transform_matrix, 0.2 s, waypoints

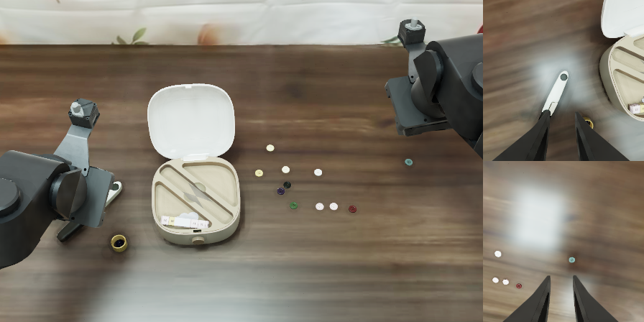R 577 -242 89, 20 6 -98, 21 -98 -2, 24. L 479 179 74, 41 -11 -90, -26 -96 0, 27. Camera 103 -14 770, 52 0 -85, 0 -100 0
right matrix: 0.956 0.215 0.199 0.577 0.207 -0.977 0.061 -0.242 0.207 -0.017 -0.978 0.089; gripper: 0.024
left matrix: 0.872 -0.263 0.413 0.479 -0.239 -0.965 -0.110 0.179 0.427 -0.002 -0.904 0.074; gripper: 0.027

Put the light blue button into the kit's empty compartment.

right matrix: 0.968 0.184 0.172 0.572 0.181 -0.983 0.033 -0.261 0.176 -0.001 -0.984 0.050; gripper: 0.025
left matrix: 0.873 -0.261 0.412 0.479 -0.237 -0.965 -0.110 0.178 0.427 -0.001 -0.904 0.073; gripper: 0.028
